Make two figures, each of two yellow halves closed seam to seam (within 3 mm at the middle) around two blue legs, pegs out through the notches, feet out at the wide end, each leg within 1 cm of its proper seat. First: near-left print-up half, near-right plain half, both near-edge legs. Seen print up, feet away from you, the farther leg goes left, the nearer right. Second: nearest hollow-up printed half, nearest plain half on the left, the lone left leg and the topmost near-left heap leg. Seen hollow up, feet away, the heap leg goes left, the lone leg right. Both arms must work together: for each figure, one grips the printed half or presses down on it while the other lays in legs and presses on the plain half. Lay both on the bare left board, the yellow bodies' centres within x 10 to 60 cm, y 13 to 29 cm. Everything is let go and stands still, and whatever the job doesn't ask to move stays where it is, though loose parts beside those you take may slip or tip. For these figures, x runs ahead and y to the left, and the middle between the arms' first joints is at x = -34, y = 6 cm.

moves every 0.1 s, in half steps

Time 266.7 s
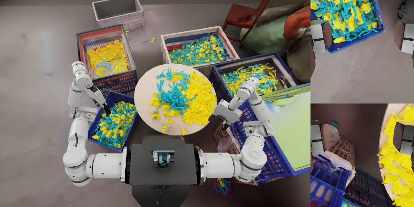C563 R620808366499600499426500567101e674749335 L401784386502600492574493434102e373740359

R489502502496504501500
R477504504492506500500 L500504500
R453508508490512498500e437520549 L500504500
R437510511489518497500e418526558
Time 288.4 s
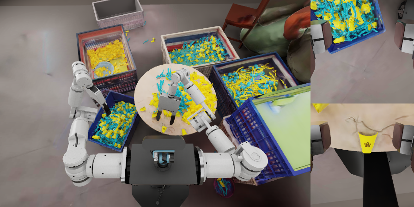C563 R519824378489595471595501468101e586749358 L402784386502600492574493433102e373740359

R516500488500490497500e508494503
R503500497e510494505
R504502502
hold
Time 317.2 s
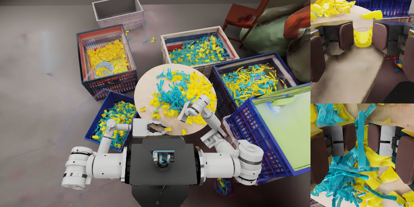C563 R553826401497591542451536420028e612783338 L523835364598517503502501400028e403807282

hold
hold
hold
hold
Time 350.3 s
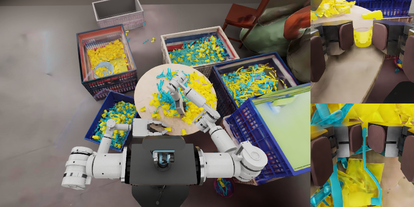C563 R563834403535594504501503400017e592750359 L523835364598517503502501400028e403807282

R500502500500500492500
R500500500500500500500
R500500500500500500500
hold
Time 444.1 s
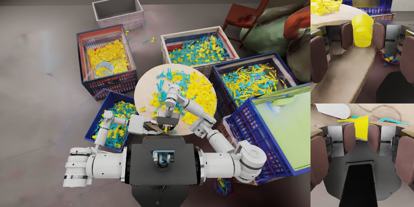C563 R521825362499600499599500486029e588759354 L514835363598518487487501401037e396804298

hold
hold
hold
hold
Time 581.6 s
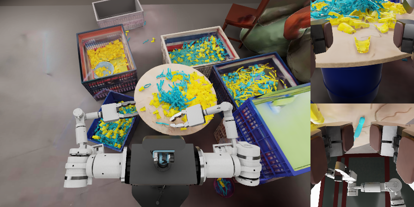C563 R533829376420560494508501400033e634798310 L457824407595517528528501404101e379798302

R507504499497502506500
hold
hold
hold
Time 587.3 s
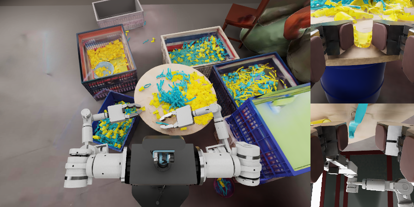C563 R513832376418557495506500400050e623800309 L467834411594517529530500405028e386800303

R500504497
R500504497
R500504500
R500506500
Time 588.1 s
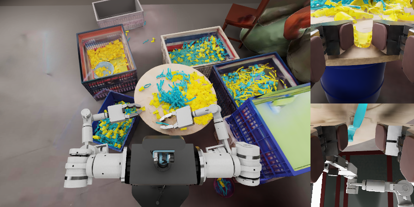C563 R513834375418557495506499400050e623800308 L467834411594517529530500405028e386800303

R500504500
R500504500
R500504500
R500500500
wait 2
R503498500
R503496500
hold
R501498499
R502496496
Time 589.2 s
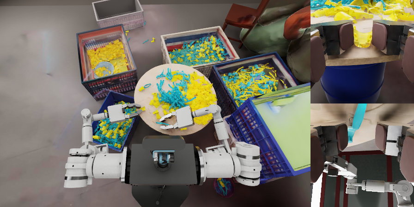C563 R513834375418557494506499400050e623800308 L467834411594517529530500405028e386800303

R502498493
R500498492
R500500494
R500500494
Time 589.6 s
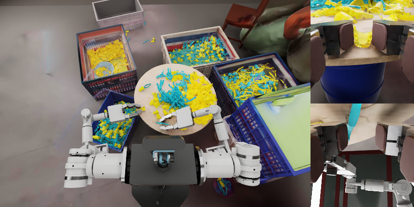C563 R513833374418557494506499400050e623801307 L467834411594517529530500405028e386800303

R500498494
R500498494
R500500494
R500500494
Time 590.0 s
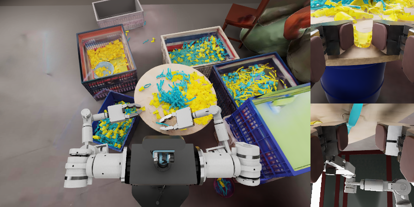C563 R513833373418557494506499400050e623801306 L467834411594517529530500405028e386800303

R500498494
R500498494
R500500494
R500500497
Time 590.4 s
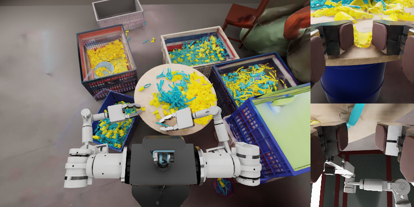C563 R513833371418557494506499400050e623801305 L467834411594517529530500405028e386800303

R500498497
R500498494
R502498496
R500498497
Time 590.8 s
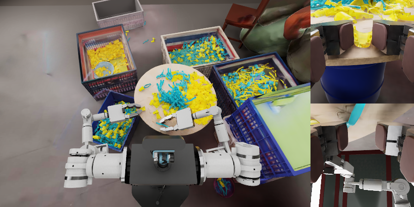C563 R513832371418557494506499400050e623801305 L467834411594517529530500405028e386800303

R500500497
R500500494
R499498496
hold
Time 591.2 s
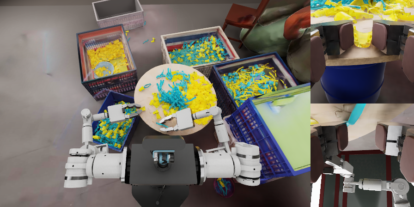C563 R513832370418557494506499400050e623802304 L467834411594517529530500405028e386800303

R500500500
hold
hold
R504500504496510504500
R508498509491520508500
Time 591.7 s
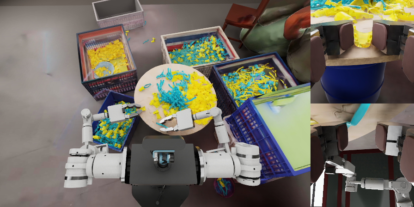C563 R513832370417556497502497400050e623802301 L467834411594517529530500405028e386800303

R508498509488522511491
R508498509487520512491
R508500506487522512500
R507500505485522511500
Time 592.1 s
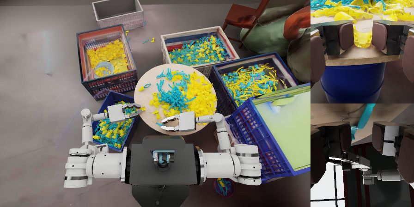C563 R515832372413550505488489401041e623805291 L467834411594517529530500405028e386800303

R504500502488524508500
R504500504493526507500
R507504499493524504491
R509504498493520504492
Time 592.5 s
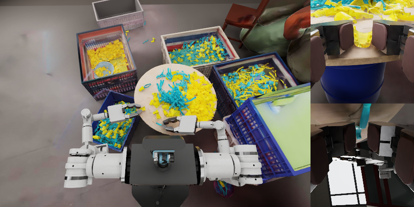C563 R516832373413546518470480407030e620806277 L467834411594517529530500405028e386800303

R504502499496510504500
hold
hold
hold
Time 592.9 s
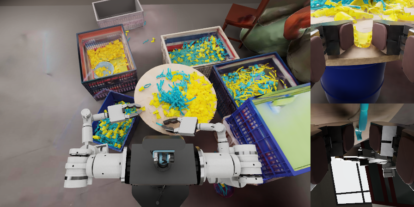C563 R517833373413545520468479408032e619806273 L467834411594517529530500405028e386800303

hold
hold
hold
hold
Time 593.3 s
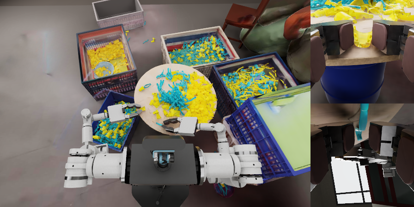C563 R517833373413545520468479408032e619806273 L467834411594517529530500405028e386800303

hold
hold
hold
hold
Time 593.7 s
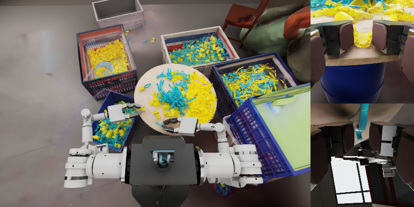C563 R517833373413545520468479408032e619806273 L467834411594517529530500405028e386800303

hold
hold
hold
hold
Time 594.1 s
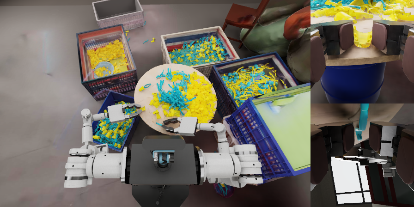C563 R517833373413545520468479408032e619806273 L467834411594517529530500405028e386800303

hold
hold
hold
hold
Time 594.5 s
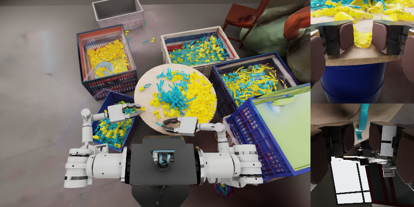C563 R517833373413545520468479408031e619806273 L467834411594517529530500405028e386800303

hold
R499502499
hold
R500502497
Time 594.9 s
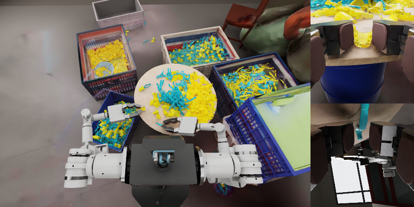C563 R517833373413545520467479408032e619806273 L467834411594517529530500405028e386800303

R500504500
R500504500
R500502500
R499504499
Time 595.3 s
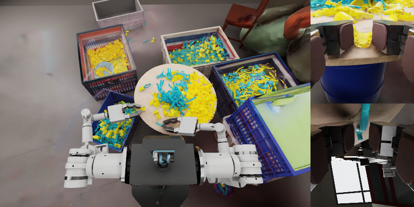C563 R517833373413545520467479408031e619806273 L467834411594517529530500405028e386800303

R499504499
R500502500
R500502500
R500504500
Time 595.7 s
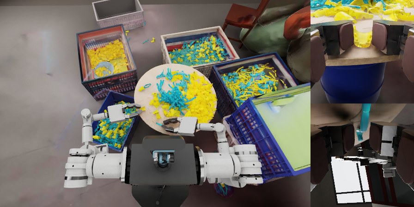C563 R517833373413545520468479408032e619806273 L467834411594517529530500405028e386800303

R500504500
R499502499500500500495
R499500499500500500494
hold
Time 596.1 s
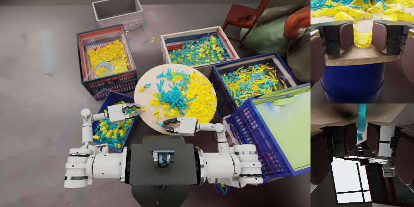C563 R517834373413545520468479408025e619806272 L467834411594517529530500405028e386800303

R499502501
R499502501500500500493
R497502500500500500494
hold
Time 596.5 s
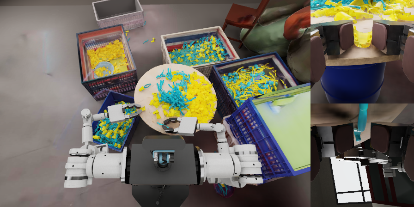C563 R516834373413545520467479408019e619806272 L467834411594517529530500405028e386800303

hold
R499502501500500500494
R499502501500500500493
hold
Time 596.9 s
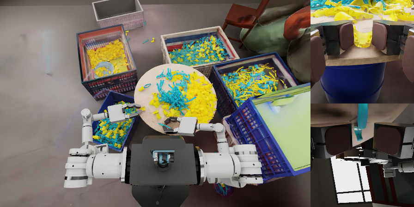C563 R516834373413545520467479408011e619806272 L467834411594517529530500405028e386800303

R497502500
hold
hold
hold
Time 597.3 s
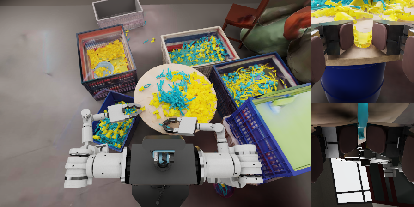C563 R516834373413545521467479408012e619806272 L467834411594517529530500405028e386800303

hold
hold
hold
R500500500500500500506
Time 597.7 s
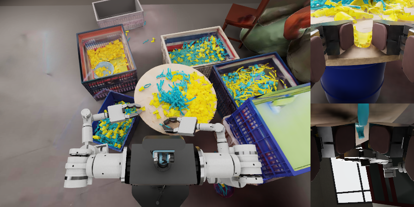C563 R516834374413545521467479408013e619806272 L467834411594517529530500405028e386800303

hold
hold
hold
hold
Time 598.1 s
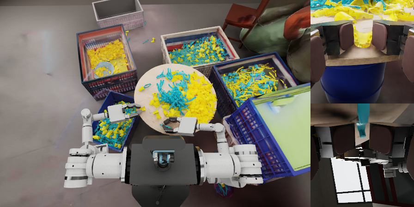C563 R516834374413545521467479408013e619806272 L467834411594517529530500405028e386800303

hold
hold
hold
hold
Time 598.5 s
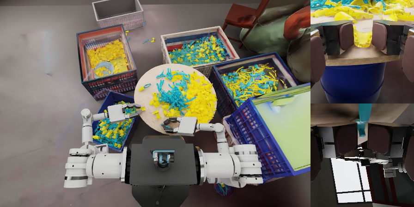C563 R516834374413545521467479408012e619806272 L467834411594517529530500405028e386800303

hold
hold
hold
hold
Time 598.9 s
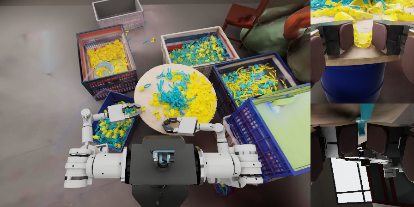C563 R516834374413545521467479408013e619806272 L467834411594517529530500405028e386800303

R500500500500500500505
hold
hold
hold
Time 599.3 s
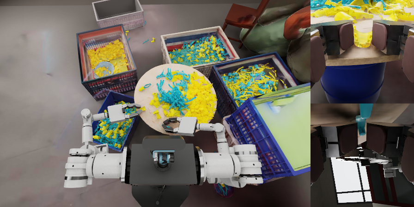C563 R516834374413545521467479408013e619806272 L467834411594517529530500405028e386800303

hold
hold
hold
hold
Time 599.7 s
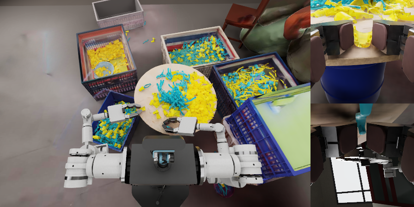C563 R516834374413545521467479408012e619806272 L467834411594517529530500405028e386800303

hold
hold
hold
R500500500500500500505
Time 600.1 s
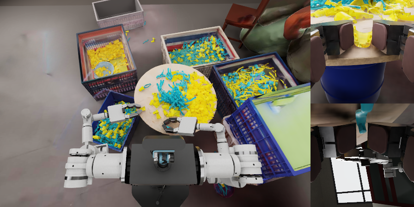C563 R516834374413545521467479408013e619806272 L467834411594517529530500405028e386800303

hold
hold
hold
hold
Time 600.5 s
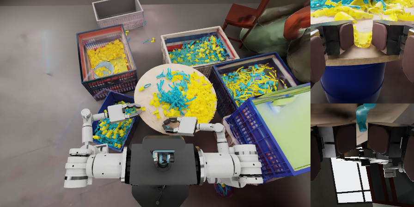C563 R516834374413545521467479408013e619806272 L467834411594517529530500405028e386800303

hold
hold
hold
hold
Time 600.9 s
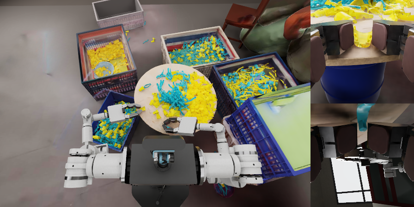C563 R516834374413545521467479408011e619806272 L467834411594517529530500405028e386800303

hold
hold
hold
hold
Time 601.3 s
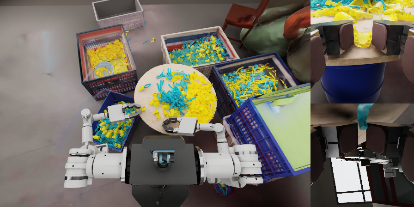C563 R516834374413545521467479408013e619806272 L467834411594517529530500405028e386800303

hold
hold
hold
hold
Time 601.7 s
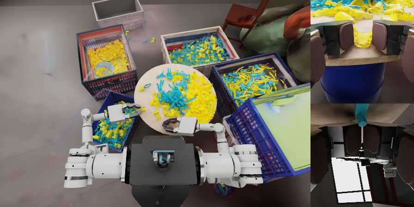C563 R516834374413545521467479408013e619806272 L467834411594517529530500405028e386800303

hold
hold
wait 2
R497488500500500500505 L500490500
R496478498500500500505 L500482500
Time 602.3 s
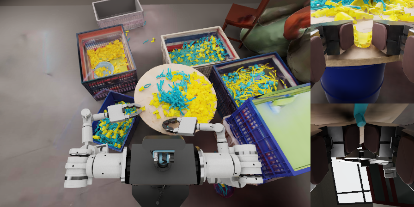C563 R516834373413545521467478408016e619806272 L467834411594517529530500405028e386800303

R500478497501494499509 L501474499
R504480496501486499507 L503466494
R513482496502478496512 L520470477
R517486495503474492509 L536478462
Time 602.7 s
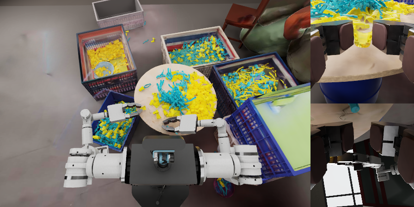C563 R517829371412547510478480405034e622805284 L470827408594517529530500405028e388801299

R520486495507478483514 L554490443500504500500
R522486494508482479510 L566500433
R523484493512486478515 L572504427500504500500
R525486491514488477512 L573504423
